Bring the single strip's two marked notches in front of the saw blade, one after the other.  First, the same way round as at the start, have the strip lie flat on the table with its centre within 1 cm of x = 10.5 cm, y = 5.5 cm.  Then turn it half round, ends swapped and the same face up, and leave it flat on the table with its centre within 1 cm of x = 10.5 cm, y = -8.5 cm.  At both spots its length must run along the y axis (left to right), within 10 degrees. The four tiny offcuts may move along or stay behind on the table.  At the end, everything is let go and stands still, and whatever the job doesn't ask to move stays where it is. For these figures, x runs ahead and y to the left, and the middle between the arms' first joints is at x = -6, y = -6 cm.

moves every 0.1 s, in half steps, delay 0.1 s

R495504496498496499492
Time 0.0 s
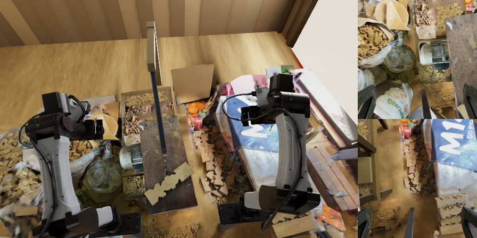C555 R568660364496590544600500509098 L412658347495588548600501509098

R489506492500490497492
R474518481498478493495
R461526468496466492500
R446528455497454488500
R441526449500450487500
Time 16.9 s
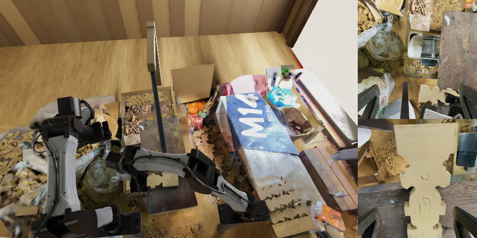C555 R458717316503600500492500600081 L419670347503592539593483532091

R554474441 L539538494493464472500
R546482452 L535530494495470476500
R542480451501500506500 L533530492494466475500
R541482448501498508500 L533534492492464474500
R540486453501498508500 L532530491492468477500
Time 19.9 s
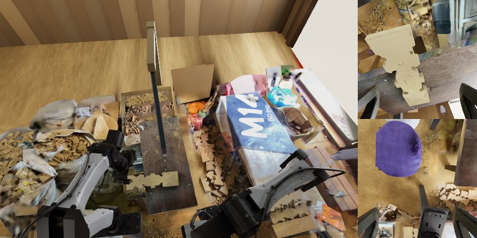C555 R517688267477597493474501597081 L445711328524597508507490599091

R504476498 L510516473485480496500
R501486498 L510514473488484496500
R498492499 L508512473488484496500
R496496499 L507514470487486498500
R494496498 L509512472487486498500
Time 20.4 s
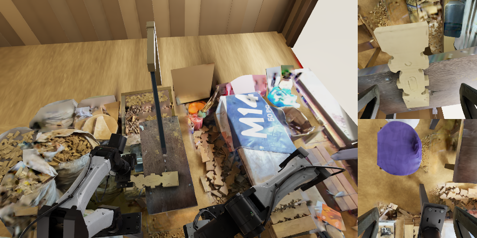C555 R519685267478597494474500597081 L446714325525597506497494600091

R492494497 L508510473487488498500
R492494497 L504506478488490499500
R494496498 L503504482491494498500
R496496499 L503502482491496498500
L503502482493498500500
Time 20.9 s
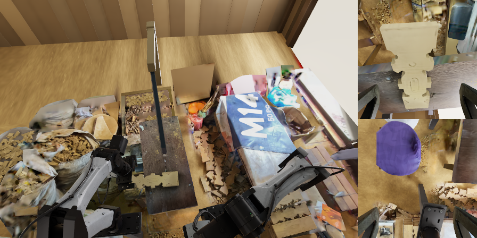C555 R518685267477597495474499597081 L447715324525597505492496600091

L502502481491498498500
L502502481493498500500
L500502483493500500500
L500500487
L499500492
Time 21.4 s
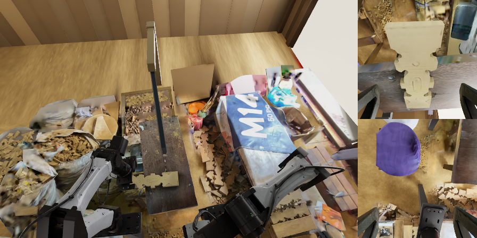C555 R518684267477597495474499597081 L447716323526597503491499600091

L499500494
hold
hold
hold
hold
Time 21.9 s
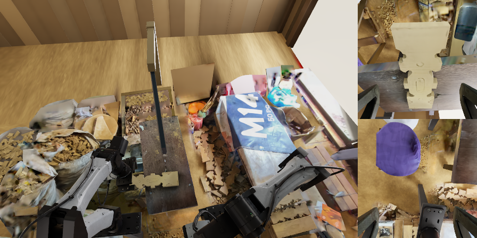C555 R518684267477597495474499597081 L447716322526597502491501600091

L505522504
L511538506
L514548508
L512540517
L510532523507496500500
L509528524508496499500
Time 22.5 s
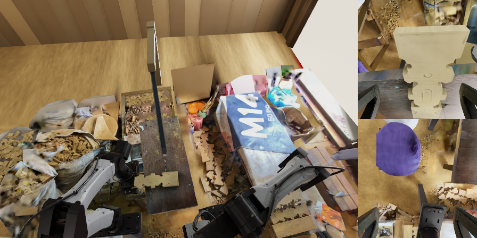C555 R518684267477597495474499597081 L449723320526597499493503600091

L507526520507496500500
L506524519506496499500
L507520518506496499500
L505516516
L505516514
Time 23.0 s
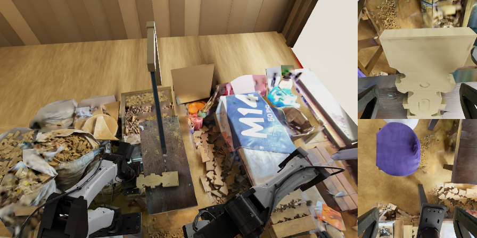C555 R518684267477597495474499597081 L450727321526597500492502600091

L505518514
L504516511
L504510511
L503506512
L502504511
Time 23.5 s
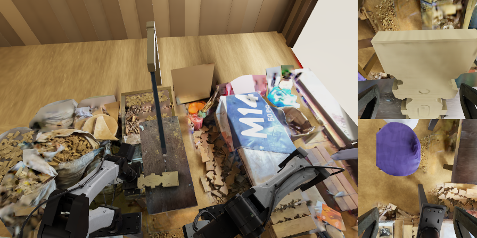C555 R518684267477597495474499597081 L450729321526597501492501600091

L500504510
L501504508
L500504507
L499502504
hold
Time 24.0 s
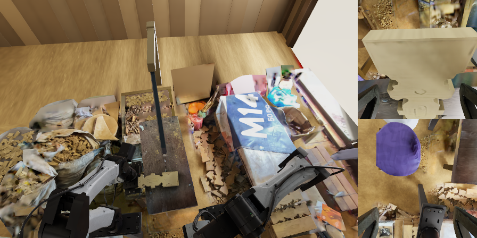C555 R518684267477597495474499597081 L451729323526596502491500600091

hold
hold
hold
L498500499499500502460
L500500500499500502460
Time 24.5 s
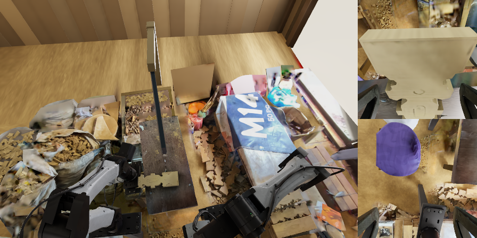C555 R518684267477597495474499597081 L451729323526596502491500600073

L500500500499500502475
L500500500500500500483
L500500500500502500483
L500500500500502500483
L500490500
L500480500
L500468500
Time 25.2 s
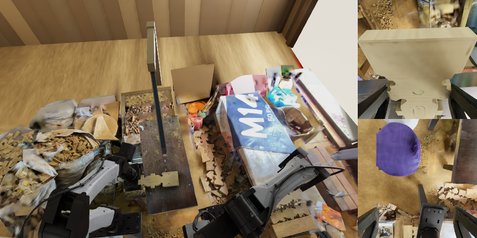C555 R518684267477597495474499597081 L451729322526596502491500600066

L500458500
L502462504
L502472504
L502482501
L503486502
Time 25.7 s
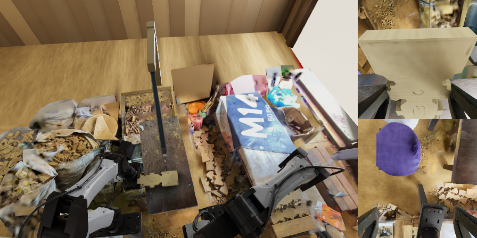C555 R518684267477597495474499597081 L450726322525597500491502600066

L504486505
L502484507
L502486507
L502490507
L500496503
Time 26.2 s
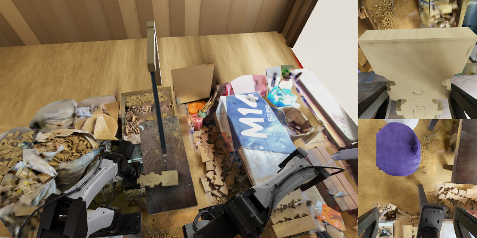C555 R518684267477597495474499597081 L450724323525597502491500600066

hold
hold
hold
hold
L504500491500508500490
